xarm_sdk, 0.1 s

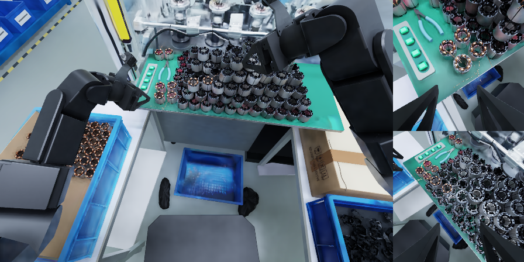R 568 -107 451, 51 44 -74, 66 -75 1, 53. L 593 202 296, 51 -45 -73, -65 -76 0, 53. Base. Camera 218 27 717, 50 0 -87, 0 -100 0
right.set_servo_cartesian([568.0, -107.3, 450.7, 179.3, -42.2, 42.0])
right.set_gripper_position(450)
left.set_servo_cartesian([593.1, 201.9, 296.2, 179.7, -42.8, -40.6])
left.set_gripper_position(448)
base.move(0.0, 0.0, 0.0)

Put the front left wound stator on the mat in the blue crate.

right.set_servo_cartesian([568.0, -107.4, 450.6, 179.3, -42.2, 42.0])
right.set_gripper_position(449)
left.set_servo_cartesian([597.4, 194.3, 284.5, 180.2, -42.6, -40.7])
left.set_gripper_position(451)
base.move(-0.2, 0.2, 0.0)
